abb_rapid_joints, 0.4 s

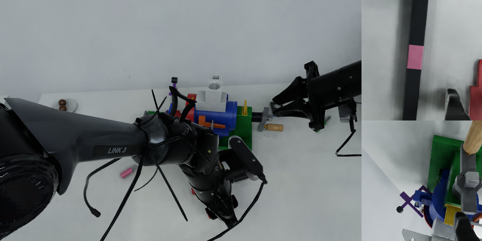R joints -2 117 -76 62 54 50, 439 -163 111, 28 71 -65, -96 16 -24, 23. L joints -46 119 -72 -13 33 31, 273 -28 13, 11 -24 -96, -92 -38 -1, 33. Camera -12 20 547, 69 4 -72, 0 -100 -5
T_ROB_R: MoveAbsJ [-2.1,116.9,-75.7,61.6,54.0,50.1], vmax, fine, tool0;
T_ROB_R: g_MoveTo 23.1;
T_ROB_L: MoveAbsJ [-45.9,119.3,-72.2,-12.9,33.2,31.0], vmax, fine, tool0;
T_ROB_L: g_MoveTo 32.6;

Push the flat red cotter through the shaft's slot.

T_ROB_R: g_MoveTo 23.8;
T_ROB_L: MoveAbsJ [-45.9,119.8,-72.0,-14.0,32.9,31.9], vmax, fine, tool0;
T_ROB_L: g_MoveTo 33.3;
